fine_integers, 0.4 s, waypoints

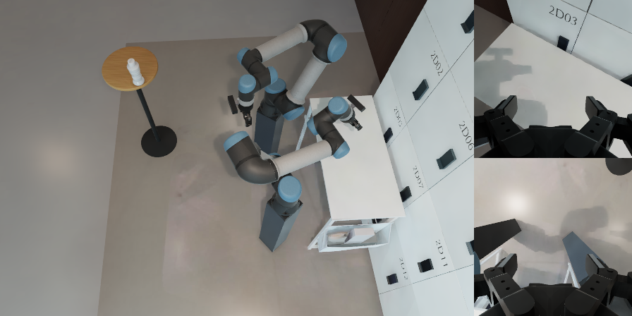R 196 -49 313, 1 -1 -100, 21 -98 1, 85. L -327 33 361, -51 -23 -83, -49 87 6, 85. Camera 301 950 1838, -3 -45 -89, -100 7 0
19639,-4912,31327,31108,3306,178,8493,-32657,3348,36134,6710,-24641,1160,8499

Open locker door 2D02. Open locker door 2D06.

19630,-4918,31312,31107,3306,172,8493,-48086,12192,39842,3001,-23141,1179,8500
